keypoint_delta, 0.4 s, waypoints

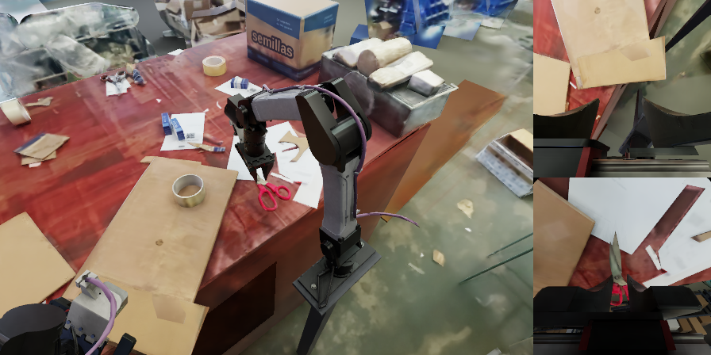R -24 642 572, -4 99 14, 90 -2 44, 27. L -285 552 107, 8 77 63, 89 22 -39, 86. Camera 697, 0 75 66, 100 0 0

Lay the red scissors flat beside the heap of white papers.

R511510532519499511469501490 L500500500504502499496500502
